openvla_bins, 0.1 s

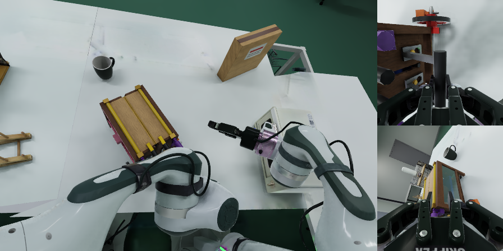R 86 -2 696, -90 -33 28, 24 16 96, 33. L -69 168 702, -45 -5 89, 39 89 25, 19. Camera 868, 19 -42 -89

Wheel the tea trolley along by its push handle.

128 128 128 128 128 128 96 125 124 129 127 129 129 0
